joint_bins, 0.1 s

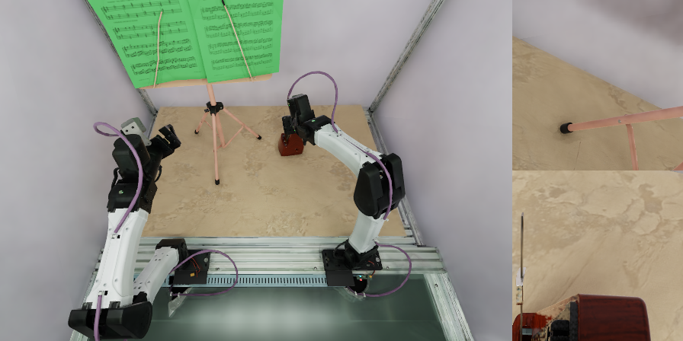R joints 26 108 90 -25 23 6, 494 -128 196, 78 -5 -63, 10 -98 20, 67. L joints 1 49 53 -21 -5 -27, 315 330 329, 95 12 -28, 23 -88 41, 87. Camera -111 26 845, 50 1 -87, 0 -100 -1

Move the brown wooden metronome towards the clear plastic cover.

128 128 128 128 128 128 193 128 128 128 128 128 128 255
